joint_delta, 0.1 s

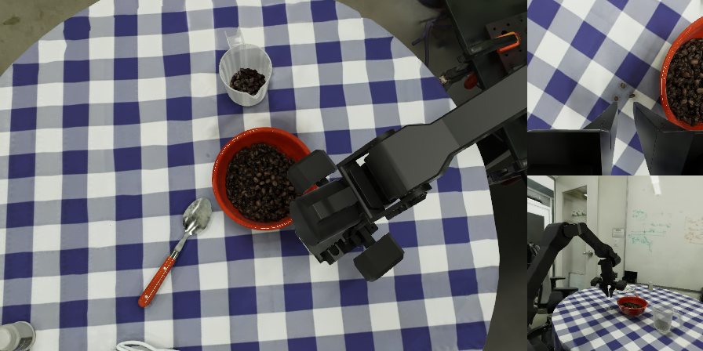R joints 10 121 93 -47 -2 -8, 454 84 78, 25 7 -97, 30 -95 1, 16. Camera 580 165 903, -7 -22 -97, -95 32 0

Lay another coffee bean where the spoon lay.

R435552656390461316501
